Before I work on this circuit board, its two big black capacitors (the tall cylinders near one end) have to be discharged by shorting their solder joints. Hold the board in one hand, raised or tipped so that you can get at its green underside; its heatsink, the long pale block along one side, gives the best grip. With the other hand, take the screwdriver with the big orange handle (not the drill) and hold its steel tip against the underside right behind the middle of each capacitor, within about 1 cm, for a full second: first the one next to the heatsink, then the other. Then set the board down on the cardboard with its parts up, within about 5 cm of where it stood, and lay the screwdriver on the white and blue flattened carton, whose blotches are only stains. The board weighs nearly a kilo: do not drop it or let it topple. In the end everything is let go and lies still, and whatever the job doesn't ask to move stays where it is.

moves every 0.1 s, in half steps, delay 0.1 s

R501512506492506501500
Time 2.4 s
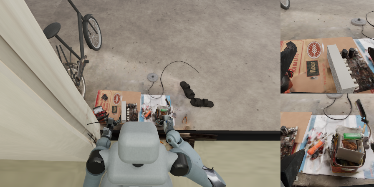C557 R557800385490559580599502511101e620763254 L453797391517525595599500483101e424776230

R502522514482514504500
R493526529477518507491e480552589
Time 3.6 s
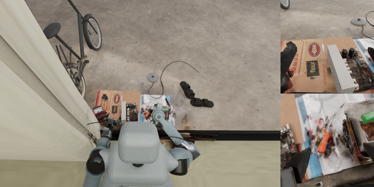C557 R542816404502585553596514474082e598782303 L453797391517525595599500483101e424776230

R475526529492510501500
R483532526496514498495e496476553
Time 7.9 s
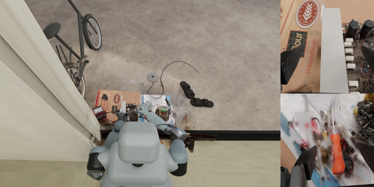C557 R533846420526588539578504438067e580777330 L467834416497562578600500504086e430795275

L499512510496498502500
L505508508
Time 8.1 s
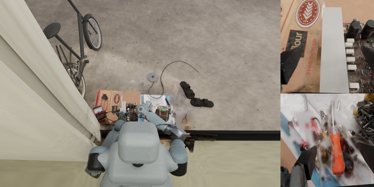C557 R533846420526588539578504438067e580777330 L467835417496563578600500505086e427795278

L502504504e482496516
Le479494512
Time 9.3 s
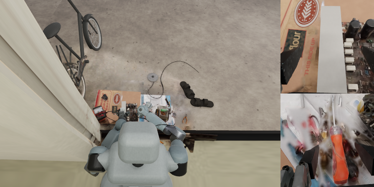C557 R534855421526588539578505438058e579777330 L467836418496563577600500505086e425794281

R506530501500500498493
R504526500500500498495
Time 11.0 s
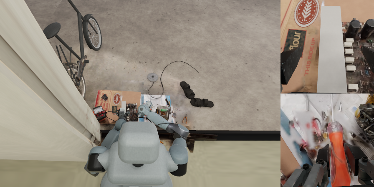C557 R534846420525588541581504442026e584772333 L467836418496563577600500505086e425794281

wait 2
L500516514
L499528524
L498528520e476492533
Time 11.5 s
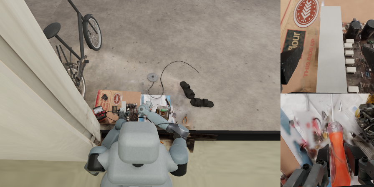C557 R534846420525588541581504442026e584772333 L467838419496563577600500505086e424794283

L502526514502500502493e467488530
L499524510502502502493
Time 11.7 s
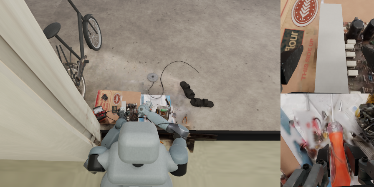C557 R534846420525588541581504442026e584772333 L467840421496563578600500505085e422794286

L502526504498502500495
L499518506
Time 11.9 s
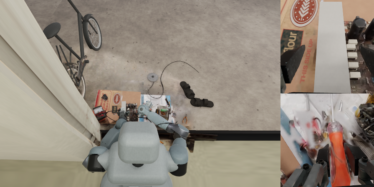C557 R534846420525588541581504442026e584772333 L467843422496563578600500505080e421793287

L502510504e486494516
L502512502502500500492e481492514
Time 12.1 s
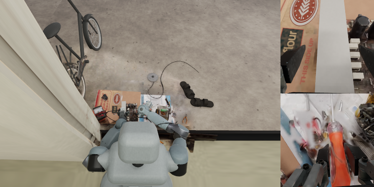C557 R534846420525588541581504442026e584772333 L467844423496563577600500505080e420793288

L500512502502502502492
L502518500500502502494
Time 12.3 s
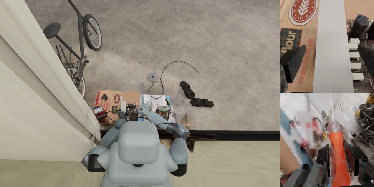C557 R534846420525588541581504442026e584772333 L467845423496562578600500505076e418792290

L500514502
L500508500500500500460
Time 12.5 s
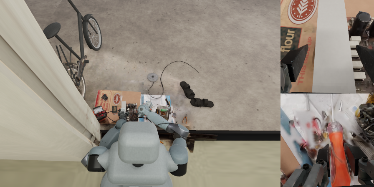C557 R534846420525588541581504442026e584772333 L467847423496562578600501504072e418792290

L502502500500500500460
L502500500500500500460
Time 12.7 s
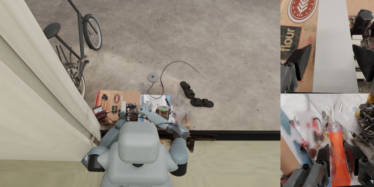C557 R534846420525588541581504442026e584772333 L467848423496562578600501504053e418792290

L502500500500500500460e495498507
L502500500500500500460e495498507
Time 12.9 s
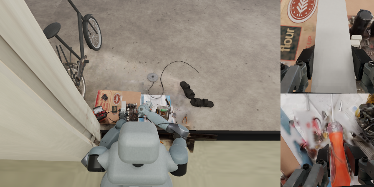C557 R534846420525588541581504442026e584772333 L467848423496562578600501505045e418792290

L502500500500500500460
hold
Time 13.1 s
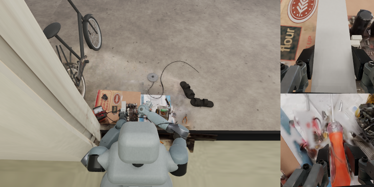C557 R534846420525588541581504442026e584772333 L467848423496562578600501505045e418792290

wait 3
R500492500500490500490 L505484489500496498490
R500484500500480500490 L506466479500492496490
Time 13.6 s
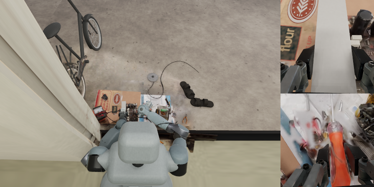C557 R533846420524588541582504443026e585772333 L467848422495563578600501505045e418792290

R506474499502474502490 L516452464503484490490
R504466500504470502490 L520438460506478485490
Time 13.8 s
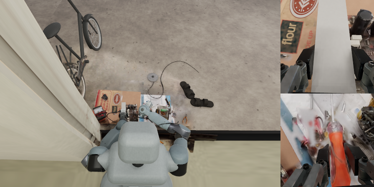C557 R533844420521588543587504450026e588771332 L467847418493564576600500509045e419792287

R502476500502480502490e542472501 L517448476507484487490e512504481
R500474498504478502490e546468499 L517450472506484483490e505502477
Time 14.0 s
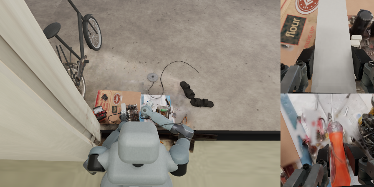C557 R534842420516588545591504459026e593769331 L469843414491564576599495516045e422794283

R504464498506468501490 L513444458505478477490
R509458493506462501490 L523442451506478467490
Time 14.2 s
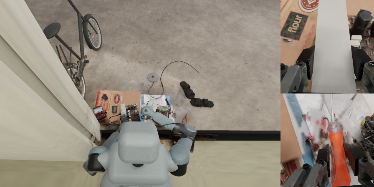C557 R534839420511587548594506468026e598766331 L470840410489564576597490523045e423794281

R503456492506462501490 L523446457508482463490
R503458490506464501490 L510452465508484465490
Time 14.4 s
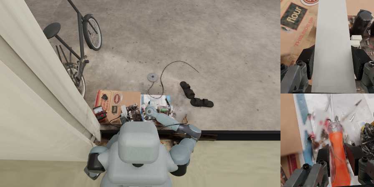C557 R535835419504586551598506481026e605762329 L473836404491565576593478530045e425794274

R501458488506464501490 L511454469506488463490e483488454
R502460486506464501490 L511456473506490461490e475484459
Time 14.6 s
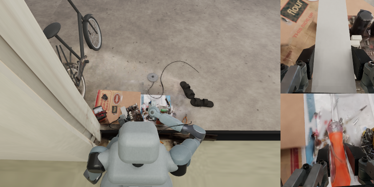C557 R535831418497585553600507495026e611758326 L474833400496565576588466534045e425793269

R500460486506462501490 L506456479510492463490
R502462484506462499490 L506460483510494463490
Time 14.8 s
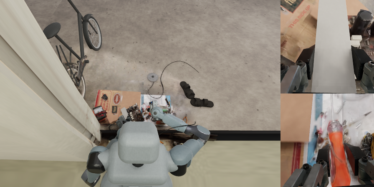C557 R534827416489584553599508509026e616754324 L476831396502565576581454537045e423792264

R502464484504464500490e545434489 L506464483508496463490
R498468482504464502490e542430493 L503464488508496463490
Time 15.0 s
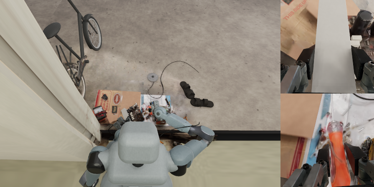C557 R534824414481583553597507523026e621748322 L477829394510563577573443537045e421790259

R500466484506464499490 L501464490508498463490
R498470478504464498490 L501468492510498463490
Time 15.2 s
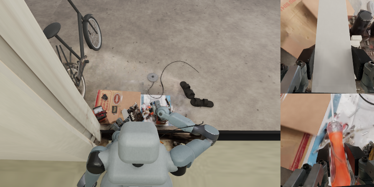C557 R534820413474582551593507536026e625742321 L478827392518560578564433537045e420788254

R494472479504464498490 L499468494510498463490
R494474481504464498490e520438502 L501472494508500463490
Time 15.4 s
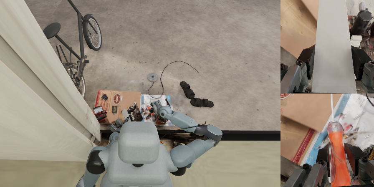C557 R533817410467581548587506549026e627737320 L479825390526555579554424536045e418785249

R494476479502464498490e517434506 L499474494508500465490
R494476481502464498490 L501476494508500465490
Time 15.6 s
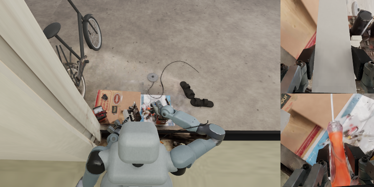C557 R531815408461581544579505561026e629732320 L480823389533550580543416534045e417783245

R492478483502466498490 L504478496508500463490
R494482485502466496490 L504478496508500463490
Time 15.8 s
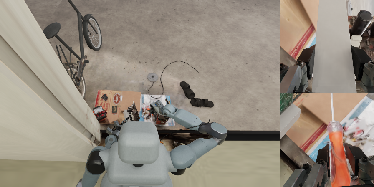C557 R529812405456581539570504571026e630728320 L481822388539543581531411533045e417781243

R492482485502464496490e498448520 L502480496508500463490
R490482487500466496490e493444527 L506478497508502463490
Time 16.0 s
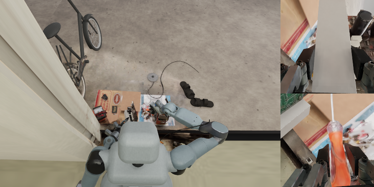C557 R528811403452581533560503580026e630724321 L481821387545536582519407531045e417780241

R491482489501466494490 L506480497508502463490
R489482491501464494490 L508478497506500461490
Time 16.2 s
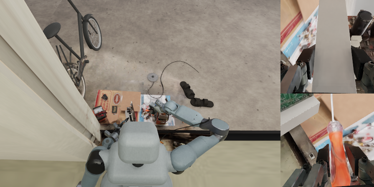C557 R527809401450582526548502587026e629719324 L482820386550528582507405529045e418780240

R487482491499464494490 L508480495506498461490
R488482497498468496490e478456537 L509476495506498463490
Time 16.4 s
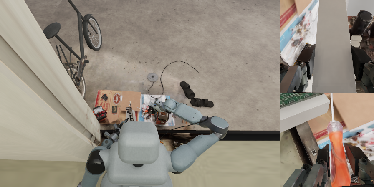C557 R525807399448584519536501593026e628716327 L483819385553521582494404528045e419780239

R490482499498472496490e476454535 L509478495504500467490
R500488504500480496490 L510480497503500475490
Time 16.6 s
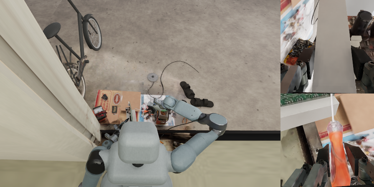C557 R523806397448584512524502597026e626712330 L484819384555513582482405527045e420780239

R499488506500484498490 L510480499504498479490e489500509
R498490504500484496490 L512474499503498477490e483500510
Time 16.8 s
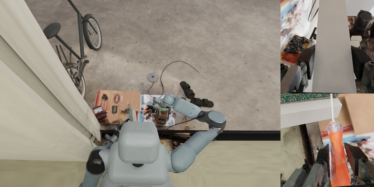C557 R523804397448585508517502599026e624710333 L484819383555510583475407528045e420781239

R497488506500482498490 L514474496504500479490
R496486504500482498490e480472522 L514474496504500479490
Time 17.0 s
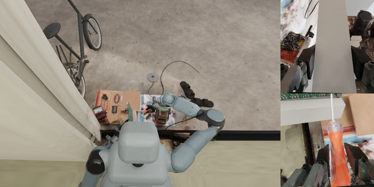C557 R522803397449586504510502599026e622708335 L486818382555506583469409528045e419780239

R501492506500490498490e484474516 L510476501504500485490
R501494506 L504478504505500491490e487500510
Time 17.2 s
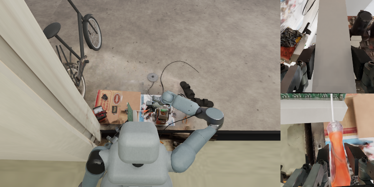C557 R521803397449586501504502600026e620706337 L487818381556503583464411528045e419781239

R502500504 L501478506504498496490e485498508
L501478506
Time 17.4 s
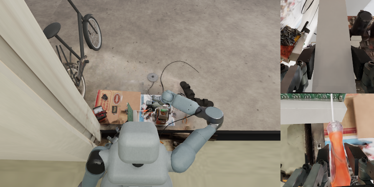C557 R522802397450586500504502600026e620705337 L487818381555502583462412528045e419781240

L502476504
L502474504506502495490
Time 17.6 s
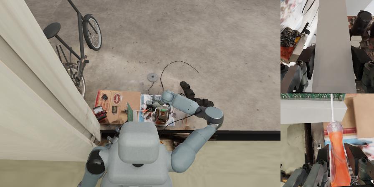C557 R522802398449586500504502600026e620705337 L487818382555503583462412528045e418780240

L500482504
L498490504
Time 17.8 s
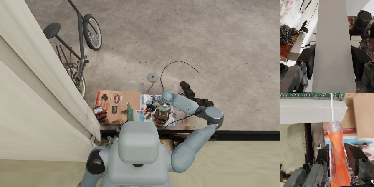C557 R522802398449586500504502600026e620705337 L487816382556501583461412527045e418780240

L498494502
L500496502
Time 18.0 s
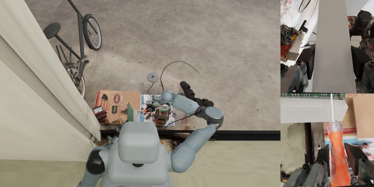C557 R522802398449586500504502600026e620705337 L487816382556500583461412527045e418780240

hold
hold
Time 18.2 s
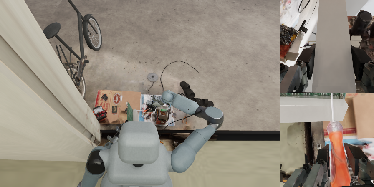C557 R522802398449586500504502600026e620705337 L487815382556500583461412526045e418780240

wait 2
R494506501
R488514503
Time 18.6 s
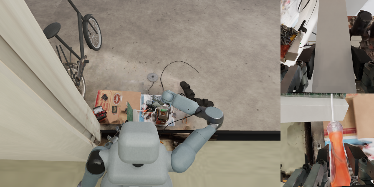C557 R521802398449586500504502600026e619705338 L487815382556500583461412526045e418781241

R484518502
R486514502
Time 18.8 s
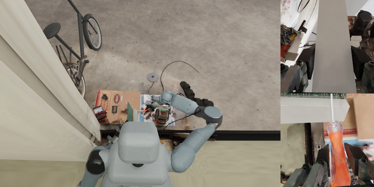C557 R520804398449586500504502600026e619706339 L487815382556500583461412526045e418781241

R492508501
R492504503
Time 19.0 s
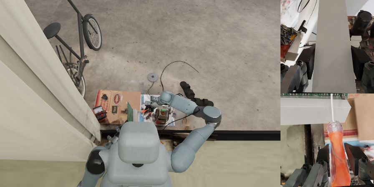C557 R519805398449586500503502600026e618706340 L487815382556500583461412526045e418781241

R488504501e489488509
R492502501e491484509
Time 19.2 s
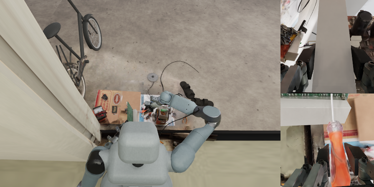C557 R518806398449586500504502600026e617706340 L487815382556500583461412526045e418781241

R494502501
R490502501
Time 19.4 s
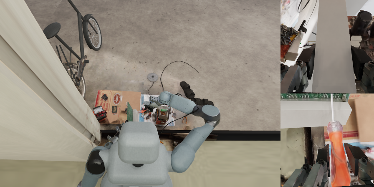C557 R517806398449586500504502600026e616705341 L487815382556500583461412526045e418781241

R488504499
R492502499
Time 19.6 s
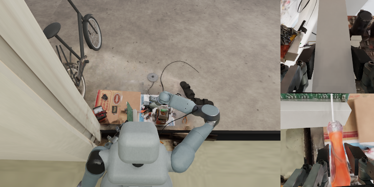C557 R516806398449586500504502600026e616705342 L487815382555500583461412526045e418781241

R496500498
R496498498
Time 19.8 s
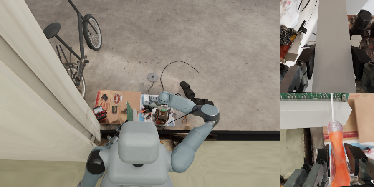C557 R516806398449586501504502600026e615705342 L487815382555500583461412526045e418781241

R496498498
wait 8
R510496501
R522494502
R527490505
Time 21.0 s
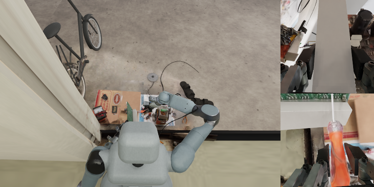C557 R516806398449586500504502600026e616705341 L487815382556500583461412526045e418781241

R527490509 L494500503
R516478514 L492500503
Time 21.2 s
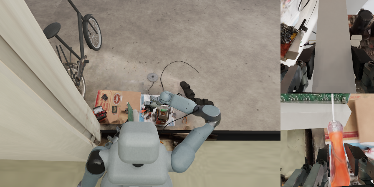C557 R517804398448586500503502600026e617704340 L488815382556500583461412526045e418781241

R506466519 L494500503
R496464521 L494500503
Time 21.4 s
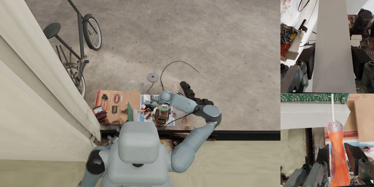C557 R518802398449586499503502600026e617703340 L488815382556500583461412526045e418781241

R490470519 L496500502
R491488511e487478510
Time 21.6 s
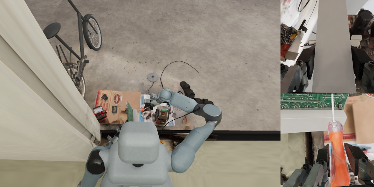C557 R516798399449586500503502600026e616701341 L487815382556500583461412526045e418781241

R495500509e487480510
R501508506
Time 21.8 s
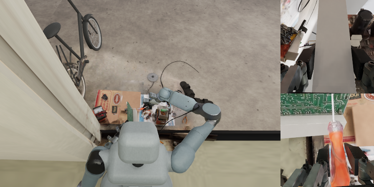C557 R514797400448586500503502600026e615699342 L487815382556500583461412526045e418781241

R498510504
R503506506
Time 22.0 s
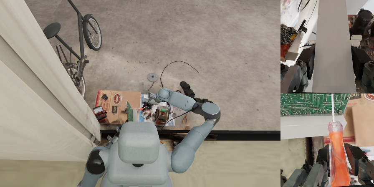C557 R513797400449586500503502600026e614699343 L487815382556500583461412526045e418781241

R500506504
R496506504
